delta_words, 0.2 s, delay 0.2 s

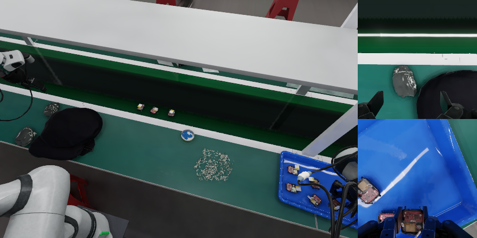R 632 822 181, -2 100 -2, 64 -1 -77, 36. L -680 677 661, 8 96 28, 97 0 -26, 89. Camera 869, 0 81 58, 100 0 0

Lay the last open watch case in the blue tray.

R right 20 down 20 away 9 tipaway 1 ccw 1 tipright 1 close 36 L right 0 open 1
